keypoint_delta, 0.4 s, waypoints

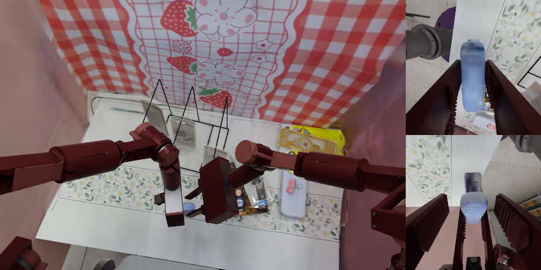R -35 917 188, -66 72 -22, 11 -19 -97, 48. L -79 918 181, -1 98 -19, -12 18 98, 24. Camera 1146, 0 91 41, 100 0 0

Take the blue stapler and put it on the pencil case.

R496503498501502505502501497 L500500500501499493499501507
